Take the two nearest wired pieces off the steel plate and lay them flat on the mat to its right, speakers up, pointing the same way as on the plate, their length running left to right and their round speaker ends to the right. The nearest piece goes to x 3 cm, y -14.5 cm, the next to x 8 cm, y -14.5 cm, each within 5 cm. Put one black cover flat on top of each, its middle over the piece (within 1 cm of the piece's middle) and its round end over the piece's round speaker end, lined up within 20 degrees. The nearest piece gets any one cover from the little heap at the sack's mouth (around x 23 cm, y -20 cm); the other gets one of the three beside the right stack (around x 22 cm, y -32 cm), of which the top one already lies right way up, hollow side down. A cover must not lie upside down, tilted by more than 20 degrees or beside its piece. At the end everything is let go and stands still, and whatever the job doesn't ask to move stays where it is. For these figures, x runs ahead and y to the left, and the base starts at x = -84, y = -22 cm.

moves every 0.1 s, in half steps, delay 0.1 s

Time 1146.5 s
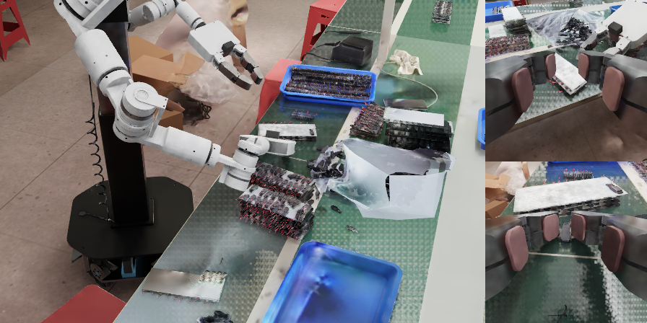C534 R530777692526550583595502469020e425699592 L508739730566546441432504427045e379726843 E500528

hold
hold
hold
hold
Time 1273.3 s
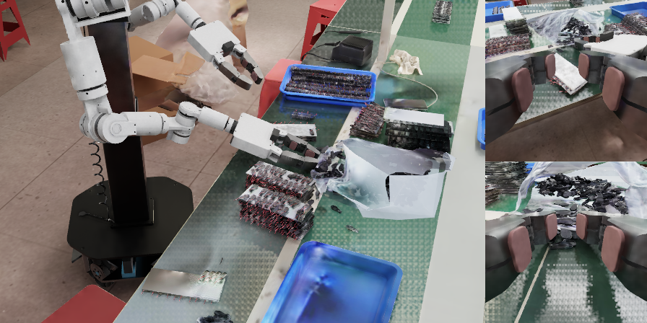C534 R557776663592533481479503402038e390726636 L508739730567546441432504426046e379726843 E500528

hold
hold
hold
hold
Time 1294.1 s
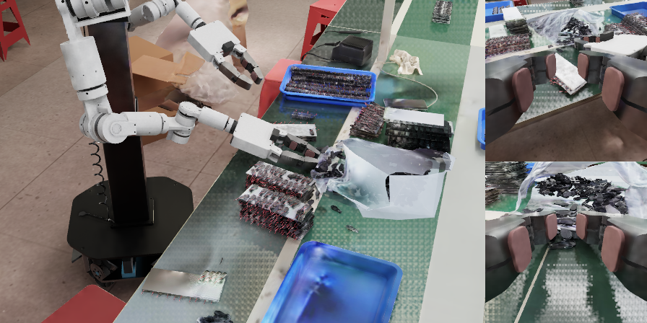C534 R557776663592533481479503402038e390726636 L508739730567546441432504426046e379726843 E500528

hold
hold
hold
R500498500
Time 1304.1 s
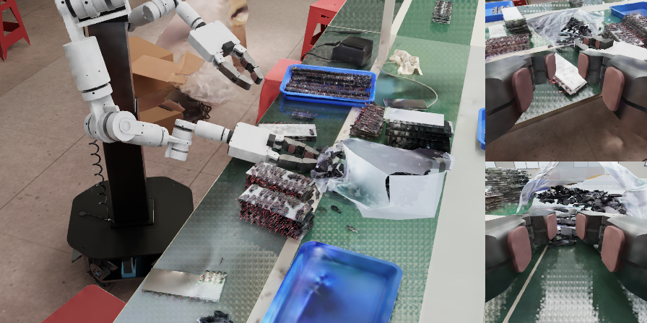C534 R556777663596520479478503402038e394726634 L508739730566546441432504427047e379726843 E500528

hold
hold
hold
hold
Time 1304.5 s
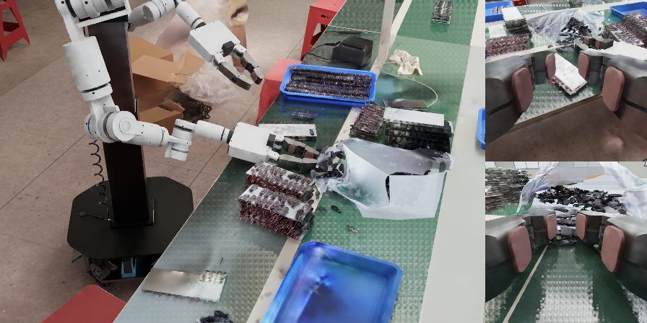C534 R556777663596520479478503402038e394726634 L508739730566546441432504427047e379726843 E500528

hold
hold
hold
hold
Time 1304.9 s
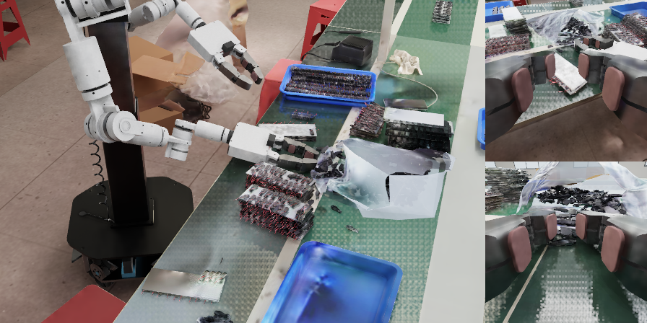C534 R556777663596520479478503402038e394726634 L508739730566546441432504427047e379726843 E500528

hold
hold
hold
hold
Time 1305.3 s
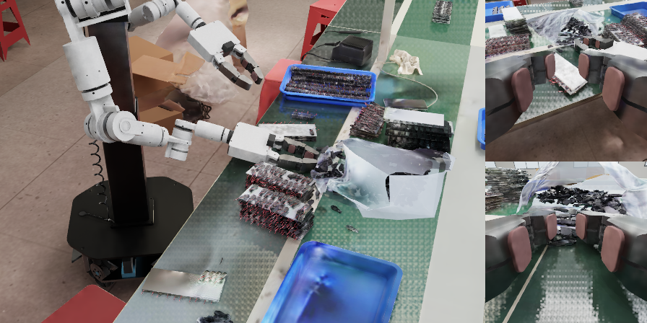C534 R556777663596520479478503402038e394726634 L508739730566546441432504427047e379726843 E500528

hold
hold
hold
hold
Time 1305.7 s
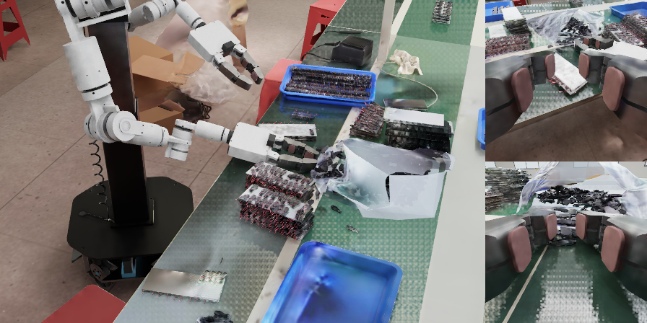C534 R556777663596520479478503402038e394726634 L508739730566546441432504427048e379726843 E500528

hold
hold
hold
hold
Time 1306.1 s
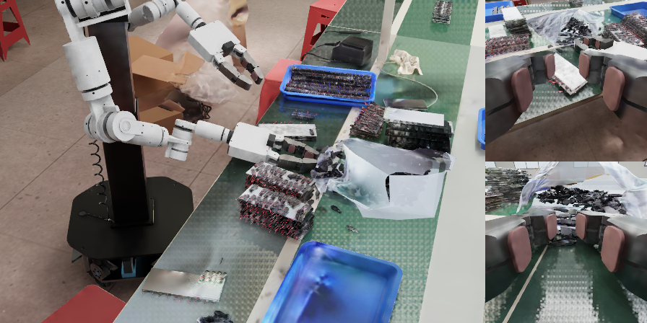C534 R556777663596520479478503402038e394726634 L508739730566546441432504427048e379726843 E500528

hold
hold
hold
hold
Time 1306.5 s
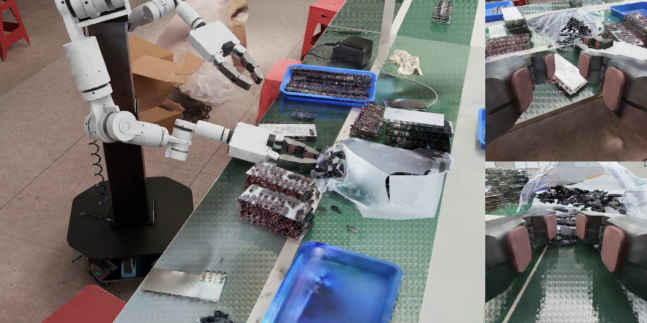C534 R556777663596520479478503402038e394726634 L508739730566546441432504427048e379726843 E500528

hold
hold
hold
hold
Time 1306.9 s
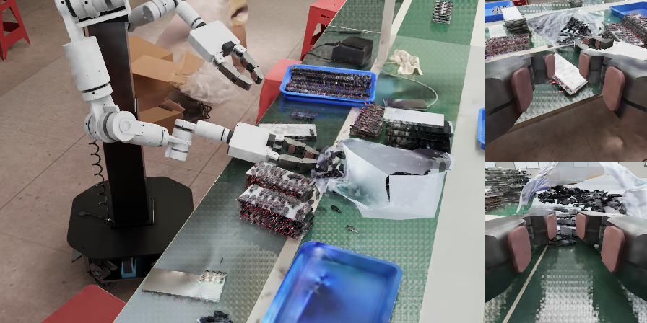C534 R556777663596520479478503402038e394726634 L508739730566546441432504427047e379726843 E500528

hold
hold
hold
hold
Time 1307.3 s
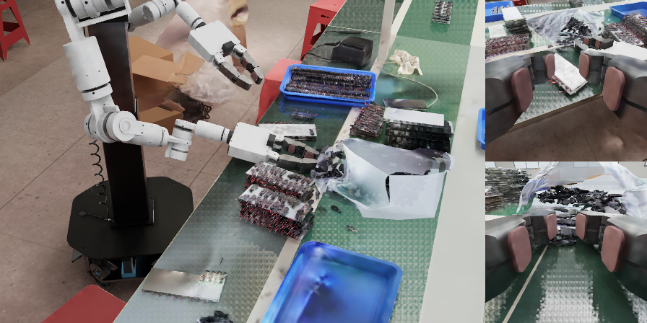C534 R556777663596520479478503402038e394726634 L508739730566546441432504427047e379726843 E500528

hold
hold
hold
hold
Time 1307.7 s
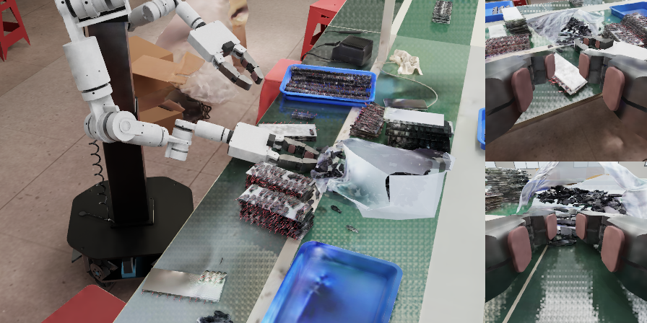C534 R556777663596520479478503402038e394726634 L508739730566546441432504427047e379726843 E500528

hold
hold
hold
hold
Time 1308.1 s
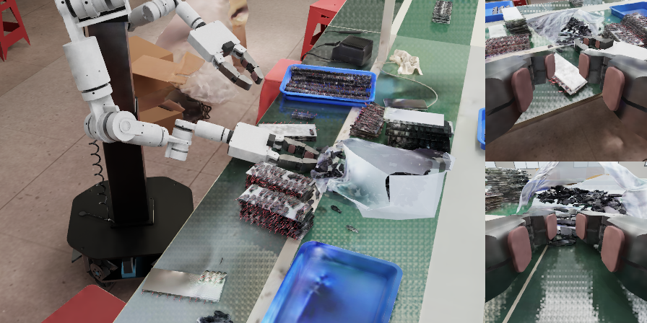C534 R556777663596520479478503402038e394726634 L508739730566546441432504427046e379726843 E500528

hold
hold
hold
hold
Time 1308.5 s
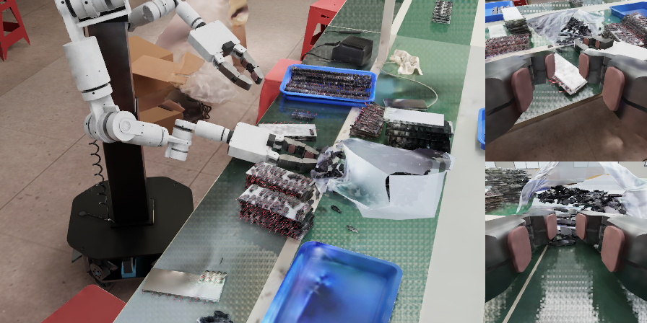C534 R556777663596520479478503402038e394726634 L508739730566546441432504427046e379726843 E500528

hold
hold
hold
hold
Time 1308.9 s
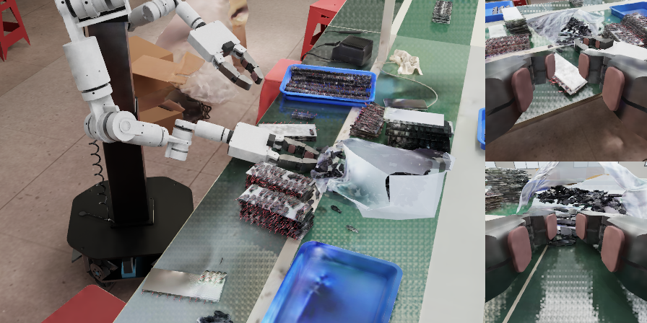C534 R556777663596520479478503402038e394726634 L508739730566546441432504427046e379726843 E500528

hold
hold
hold
R502500498
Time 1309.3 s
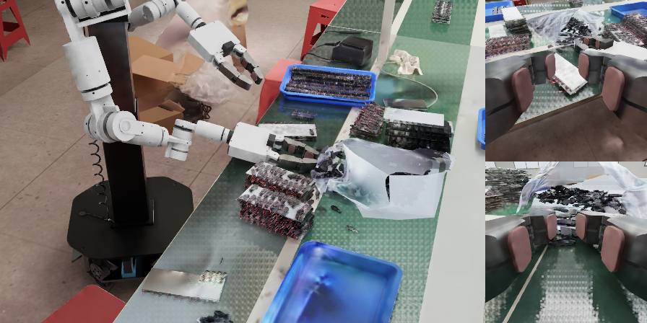C534 R556777663596520479478503402038e394726634 L508739730566546441432504427046e379726843 E500528

hold
R500500500500500500483
R498500500500500500483
hold
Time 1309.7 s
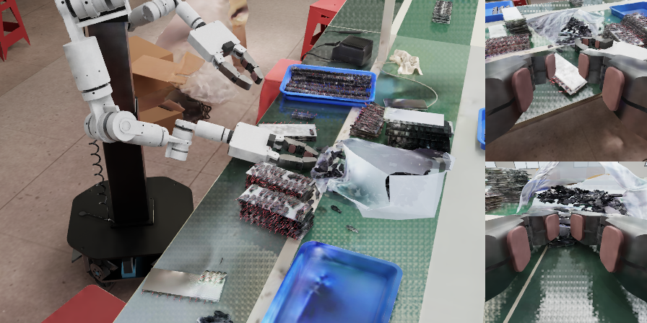C534 R557777663596520480479503402021e394726634 L508739730566546441432504426045e379726843 E500528

hold
hold
hold
hold
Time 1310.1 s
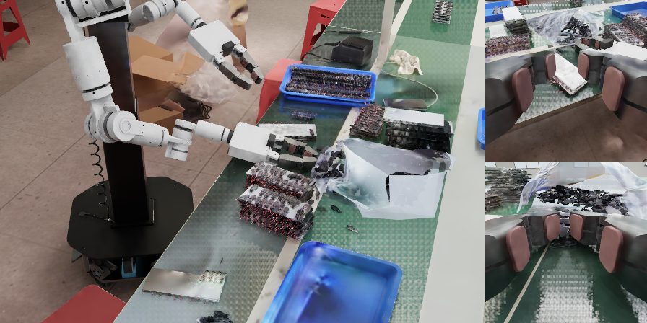C534 R557777663596520480479503402020e394726634 L508739730567546441432504426045e379726843 E500528

hold
hold
hold
hold
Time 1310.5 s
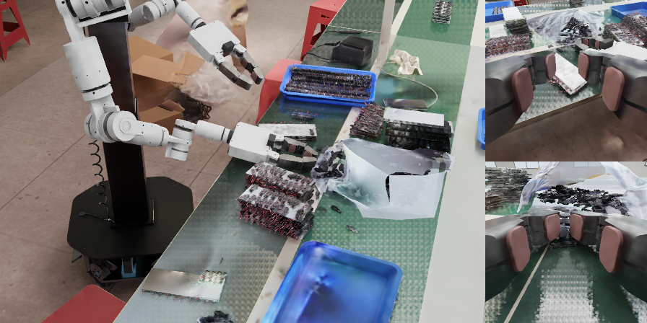C534 R557777664596520480479503402020e394726634 L508739730567546441432504426045e379726843 E500528

hold
hold
hold
hold
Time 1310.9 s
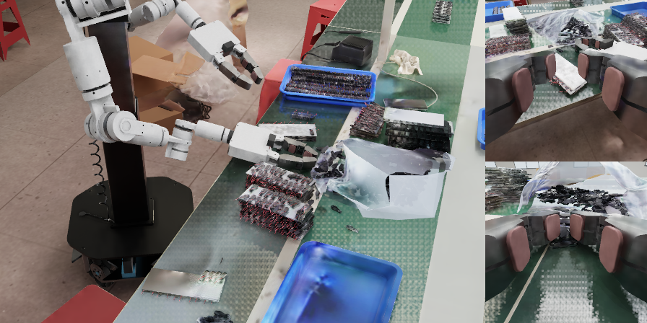C534 R557777664596520480479503402020e394726634 L508739730567546441432504426045e379726843 E500528

hold
hold
hold
hold
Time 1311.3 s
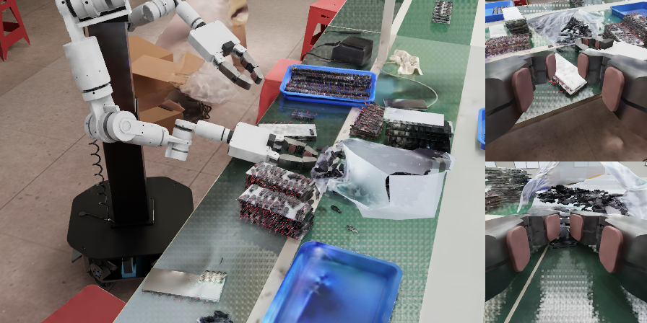C534 R557777664596520480479503402020e394726634 L508739730567546441432504426045e379726843 E500528

hold
hold
hold
hold
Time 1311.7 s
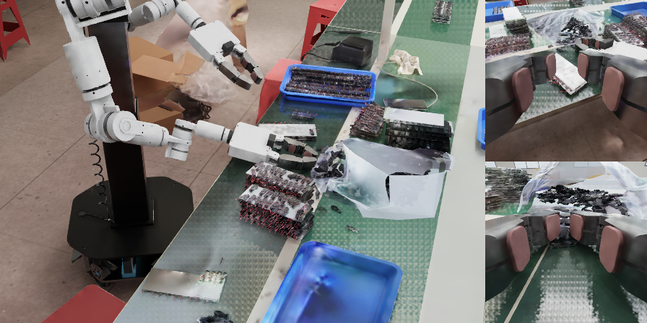C534 R557777664596520480479503402020e394726634 L508739730567546441432504426045e379726843 E500528

hold
hold
hold
hold
